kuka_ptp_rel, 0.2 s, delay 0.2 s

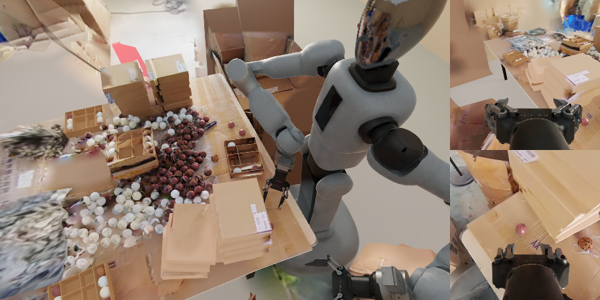R joints 3 71 -83 124 107 -26 59, 255 109 88, 26 41 -88, 85 -53 1, 58. L joints 143 -53 -114 -122 -52 35 51, 297 462 334, 75 -29 -59, -37 -93 -2, 102. Camera 528 584 1138, -10 -60 -80, -99 17 -1

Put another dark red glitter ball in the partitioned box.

R: PTP_REL {A1 -0.09, A2 0.28, A3 0.13, A4 -0.20, A5 0.10, A6 -0.03, A7 0.11}
R: GRIP(58.2)
